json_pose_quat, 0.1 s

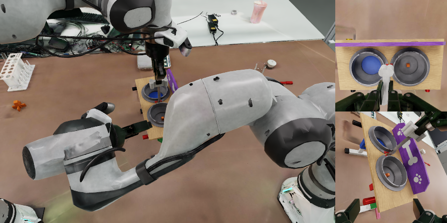R 203 53 258, 57 -58 -58, -13 -76 63, 88. L 361 -20 327, -1 1 -100, -99 -14 1, 12. Camera -202 3 857, 62 -6 -79, -10 -99 0
{"right": {"position": [0.203, 0.053, 0.258], "rotation": [0.342, 0.888, 0.045, 0.305], "gripper": 0.088}, "left": {"position": [0.361, -0.020, 0.327], "rotation": [0.002, -0.757, 0.654, 0.009], "gripper": 0.012}}

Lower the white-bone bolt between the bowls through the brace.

{"right": {"position": [0.202, 0.053, 0.259], "rotation": [0.342, 0.888, 0.044, 0.304]}, "left": {"position": [0.360, -0.019, 0.321], "rotation": [0.002, -0.757, 0.654, 0.004], "gripper": 0.000}}
